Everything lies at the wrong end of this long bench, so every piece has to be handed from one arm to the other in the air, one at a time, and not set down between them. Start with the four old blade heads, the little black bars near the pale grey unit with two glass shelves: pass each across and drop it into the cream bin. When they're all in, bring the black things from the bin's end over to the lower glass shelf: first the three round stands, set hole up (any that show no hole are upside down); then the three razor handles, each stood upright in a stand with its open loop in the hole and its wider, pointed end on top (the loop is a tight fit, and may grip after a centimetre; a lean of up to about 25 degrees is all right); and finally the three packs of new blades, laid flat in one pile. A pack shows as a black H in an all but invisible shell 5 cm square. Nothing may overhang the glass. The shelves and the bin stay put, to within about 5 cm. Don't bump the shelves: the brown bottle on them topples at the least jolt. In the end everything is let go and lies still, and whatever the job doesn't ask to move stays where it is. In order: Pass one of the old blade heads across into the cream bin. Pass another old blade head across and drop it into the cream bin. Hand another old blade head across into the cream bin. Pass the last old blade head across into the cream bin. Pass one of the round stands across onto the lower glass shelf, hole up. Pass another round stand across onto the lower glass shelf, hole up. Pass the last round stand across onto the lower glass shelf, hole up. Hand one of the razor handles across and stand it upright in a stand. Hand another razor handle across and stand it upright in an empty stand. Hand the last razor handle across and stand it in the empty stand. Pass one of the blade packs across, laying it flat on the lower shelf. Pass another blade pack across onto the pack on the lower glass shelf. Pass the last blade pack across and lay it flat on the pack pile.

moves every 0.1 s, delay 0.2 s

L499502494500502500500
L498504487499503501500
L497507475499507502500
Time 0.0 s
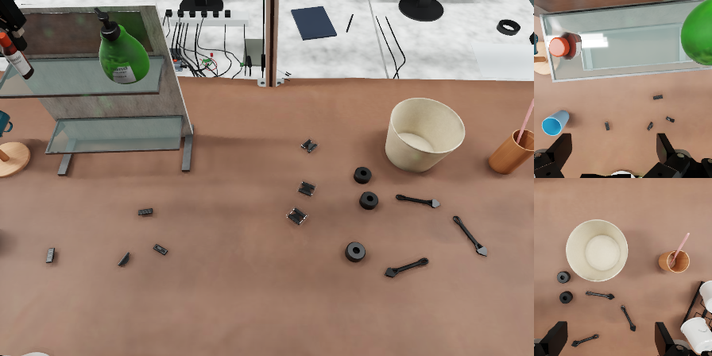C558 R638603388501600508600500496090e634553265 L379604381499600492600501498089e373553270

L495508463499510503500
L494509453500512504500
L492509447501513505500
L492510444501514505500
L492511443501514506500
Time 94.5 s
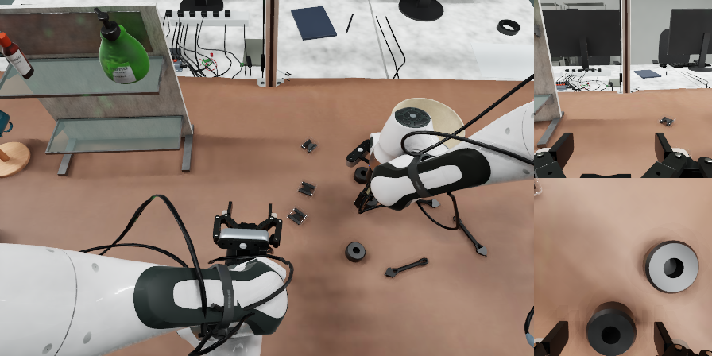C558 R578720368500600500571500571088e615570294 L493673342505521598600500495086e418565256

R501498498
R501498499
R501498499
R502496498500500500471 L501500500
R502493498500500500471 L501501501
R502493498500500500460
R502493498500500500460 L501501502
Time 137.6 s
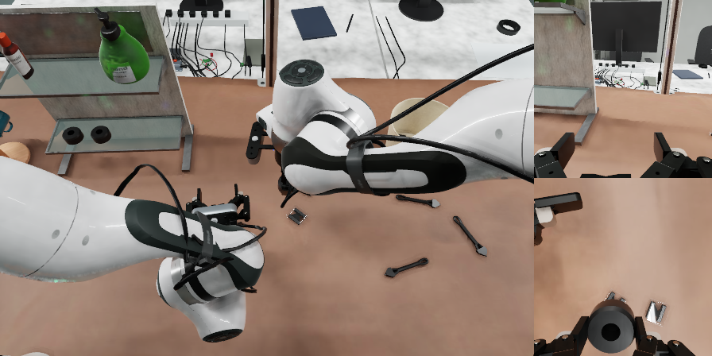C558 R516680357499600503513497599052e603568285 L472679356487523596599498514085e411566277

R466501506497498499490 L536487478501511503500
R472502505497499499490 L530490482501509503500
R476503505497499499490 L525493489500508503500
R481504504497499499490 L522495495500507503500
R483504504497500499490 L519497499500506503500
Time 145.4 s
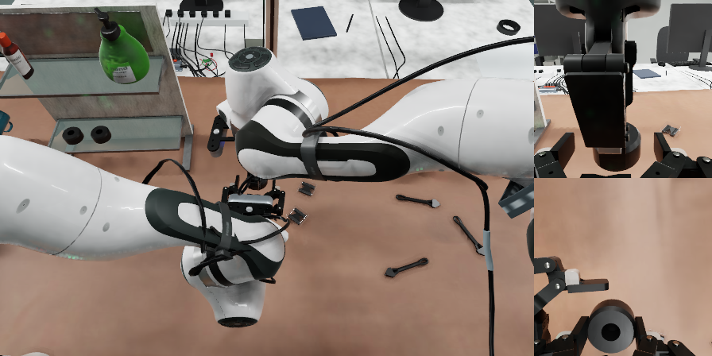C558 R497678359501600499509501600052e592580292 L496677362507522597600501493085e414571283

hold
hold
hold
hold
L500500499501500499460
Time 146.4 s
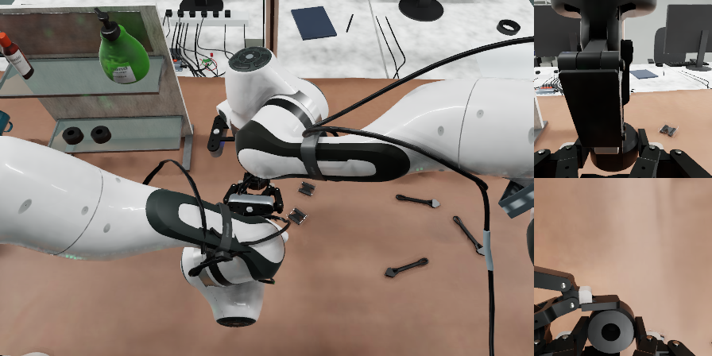C558 R497678359501600499509500600052e592580292 L497677362508521597600501491052e414571283

R500499500500499501521 L499499500500500499460
R500499500500499501521 L499499500500500499460
R500499500500499501521
R500499500500499500513
R502490500
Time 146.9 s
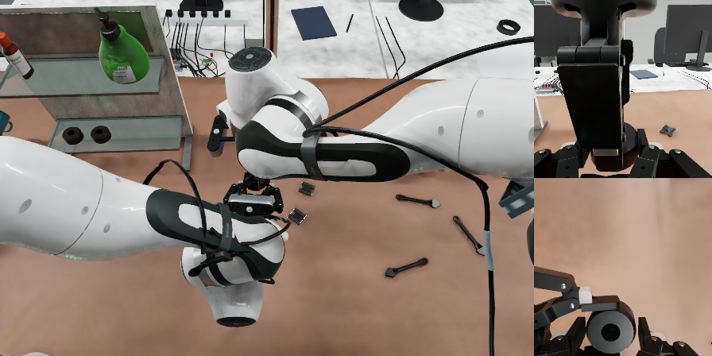C558 R497678359500600500509500600065e592580292 L497677362508521597600500491052e415571283

R503482500500500500500
R515475498499503500500
R528472495499505500500
R542482492498508499500
R550494488497510499500
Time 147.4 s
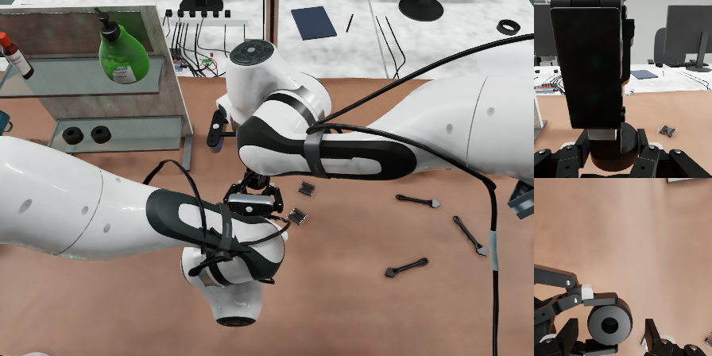C558 R497673360499600502509498600072e594578291 L497677362508521597600500491052e415571283

R551505484496512500500 L494500501500498501490
R548512483496512502500 L490500503
R547514483497513502500 L482501505500495501490
R546514484497513503500 L475501507500493500490
R545512484497513503500 L468501509500491500490e492498506
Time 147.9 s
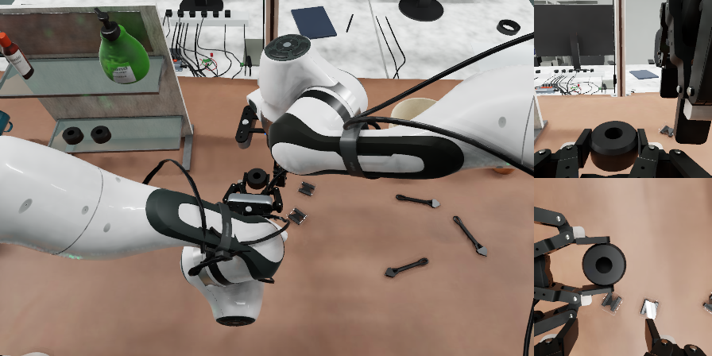C558 R514672359502600502517498598072e602569285 L496677363508521597600500492052e414571283

R545511485498513503500 L461500511500489500490e491498506
R545509487498513503500 L457500511500487500490
R544509487498514503500 L456500510499487500490
R543509487498514503500 L457499508499487500490
R543509488498514503500 L458498507500487500490
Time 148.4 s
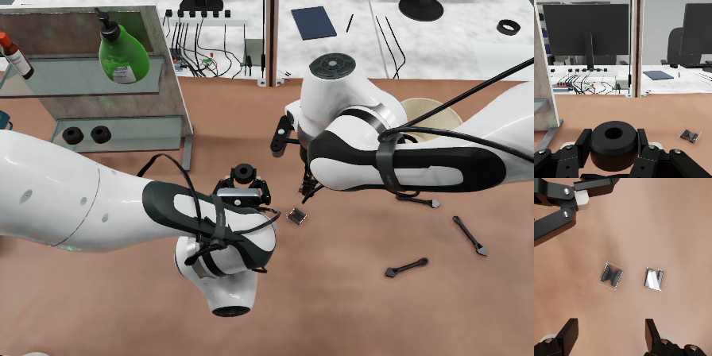C558 R532678356502600501528498596072e610562279 L487679368500521598600500500052e413571285

R542508488498513503500 L457497507500487500490
R542508489499513503500 L457496507500487501490
R541508489499513503500 L456496508500487501490
R540507489499514503500 L456496509500487500490
R540507489499514503500 L456496509500488500490
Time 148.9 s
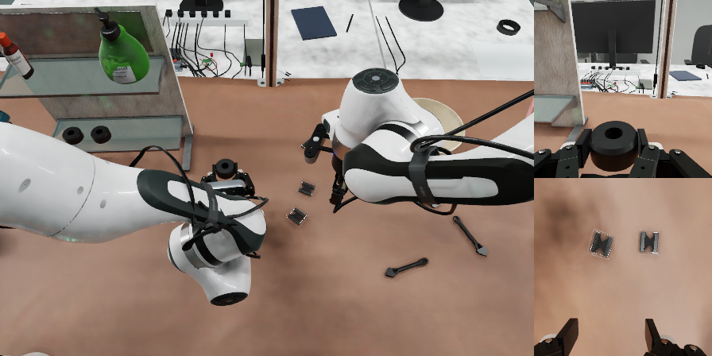C558 R548682353503600501538498592072e616558273 L475681372489522597599500511052e411571287

R540507490499514503500 L455496508500488500490
R539507491499513503500 L455495507500487501490
R539507492499513503500 L455495507500487501490
R539507492500513504500 L456495506500487501490
R538506493500513504500 L456495506500487500490
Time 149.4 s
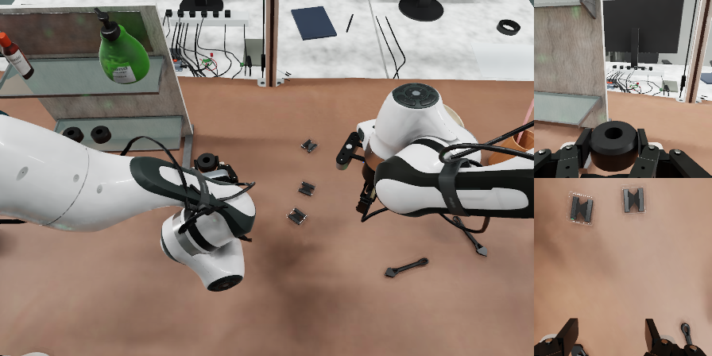C558 R567688349503600500550498586072e621555267 L461682378476522595597500525052e409571289

R539506493500513504500 L456495506500487500490e487496505
R539506493500512503500 L456495506500487500490e486496505
R539506493500512503500 L456496506499487500490
R538506494500512503500 L457497505499487500490
R538506494500512504500 L458498504499488501490
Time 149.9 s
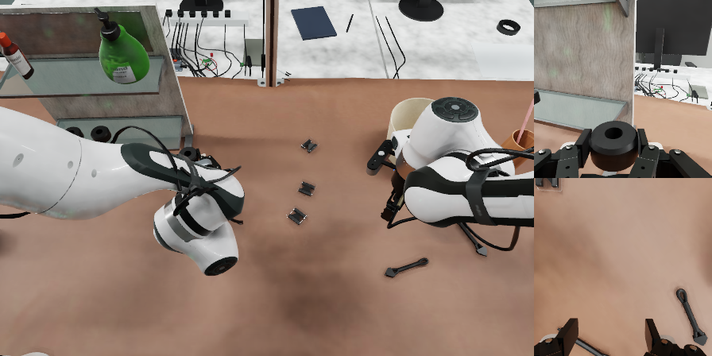C558 R584693346503600500561498579072e624553263 L448683383465521591593500536052e407571291

R538506495500512504500 L459497504500488501490
R539506496500511504500 L460498505500488501490
R539506497500511503500 L459499506500487501490
R539506497500511503500 L459500507499487500490
R539506497501511503500 L460500509499487500490
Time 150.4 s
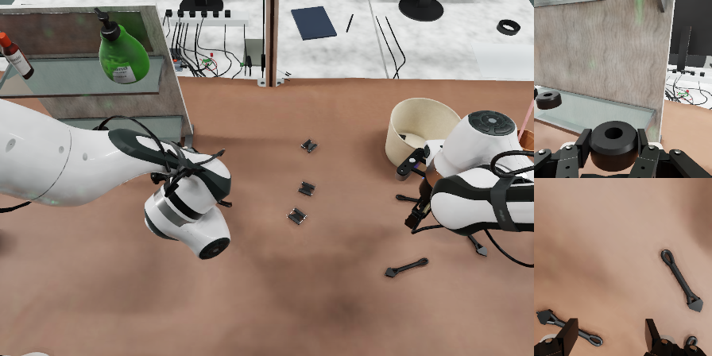C558 R601697343503600499571499571072e627552260 L434683387454522586588500547052e403571293

R540506498501510503500 L462500511499488500490
R541506498501510503500 L463500512499488500490
R541505498501510503500 L465502514499488500490
R541505499501510503500 L466504515499488500490
R541506499501510503500 L468506517498489500490
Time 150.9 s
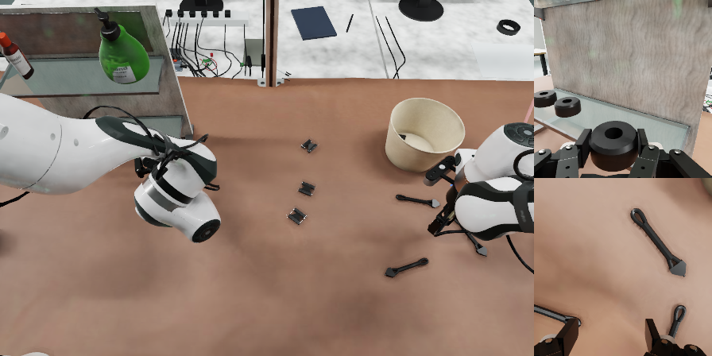C558 R617702340502600499579499562072e630552260 L421683392445521581583500556052e401572295

R542506499501510502500 L469508518498490500490
R542509500501511502500 L470509520498490500490
R542512500501511502500 L471510521497491500490
R538518502501510502500 L473511522497492500490
R533523503501509501500 L476511522497493500490
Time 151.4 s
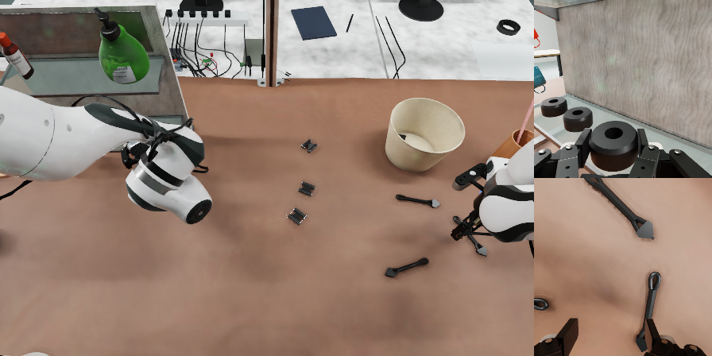C558 R633706337501600499586500552072e633552260 L409682399438520576577499564052e398573298

R525524505500507501500 L481510518497494500490
R517525506500506501500 L487512515497496501490
R512524507500505501500 L492513512497497501490
R509522508500505502500 L495513509497498502490
R508520509500504502500 L497512509497498502490
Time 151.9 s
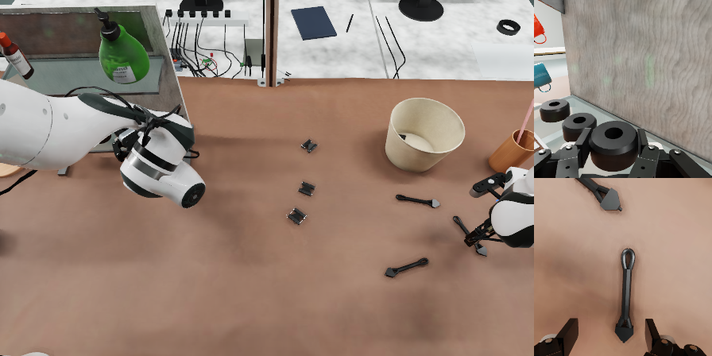C558 R644712335501600500590499545072e635553266 L401685405433520571573497569052e396576302

R508517509500503501500 L497511508497499501490e495511513
R507512511500503501500 L498508508497499501490e494509511
R505511512500503501500 L498508506497499501490
R505510512500503501500 L499508505498498501490
R504511513 L501509504
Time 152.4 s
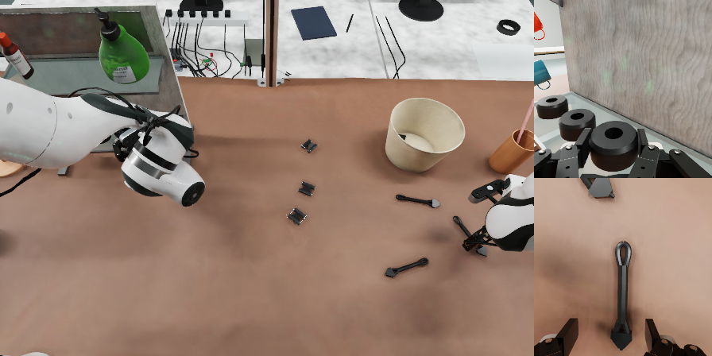C558 R645717334501600500590500543072e636555272 L399687406433521571572498569052e396578304

R504512513 L502509504
R504511513 L502508504
R503509513 L501506503
R503507514 L501504503
R502505514 L501502503
